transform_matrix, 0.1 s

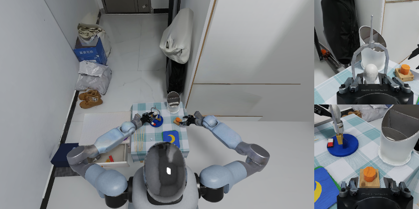R 551 -199 71, 45 54 -71, 76 -65 0, 60. L 586 22 140, 61 -65 -45, -73 -69 1, 35. Camera -81 20 1327, 54 -1 -84, -5 -100 -2
right matrix: 0.458 0.764 0.454 0.551 0.539 -0.645 0.541 -0.199 0.706 -0.003 -0.708 0.071; gripper: 0.060
left matrix: 0.313 -0.728 0.609 0.586 -0.325 -0.685 -0.652 0.022 0.892 0.006 -0.451 0.140; gripper: 0.035

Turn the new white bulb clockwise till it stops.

right matrix: 0.459 0.765 0.452 0.558 0.540 -0.644 0.542 -0.191 0.706 -0.004 -0.709 0.063
left matrix: 0.313 -0.729 0.609 0.585 -0.325 -0.685 -0.653 0.024 0.892 0.007 -0.451 0.140; gripper: 0.050
